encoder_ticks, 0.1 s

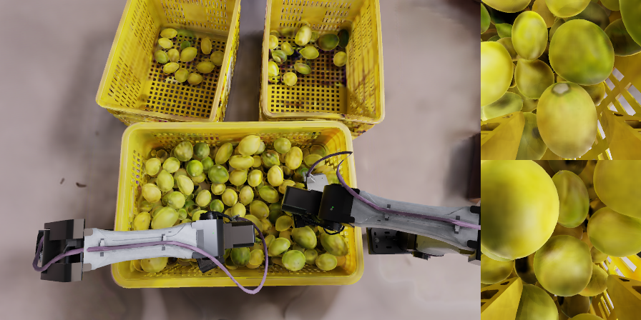R joints 74 99 67 -64 0 68, 72 -202 251, -3 -9 -100, 12 -99 9, 77. L joints -87 122 96 -73 10 -19, -8 100 242, -18 14 -97, -91 -40 11, 69. Camera 43 10 1070, 22 -1 -98, -1 -100 1
2894,3171,2814,1317,2044,2816,77,1060,3432,3140,1218,2161,1832,69

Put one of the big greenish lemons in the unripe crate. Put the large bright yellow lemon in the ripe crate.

2896,3176,2781,1360,2047,2818,77,1056,3408,3104,1265,2161,1828,69
